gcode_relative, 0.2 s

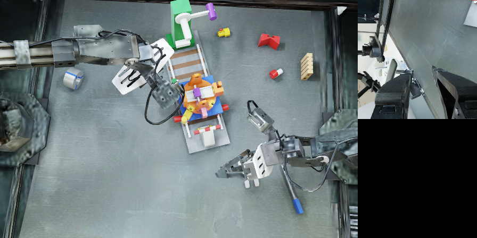R -98 -93 144, -15 84 -52, 38 -44 -82, 25. L 136 94 125, 13 -9 -99, 66 -73 16, 14. Camera -184 7 948, 25 1 -97, 5 -100 1

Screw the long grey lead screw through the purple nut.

T1 G91 G1 X6.6 Y3.4 Z-6.7 A0.6 B2.5 C-4.5 S24.6
T2 G91 G1 X-26.6 Y-3.0 Z-10.2 A-0.9 B0.2 C1.7 S0.0
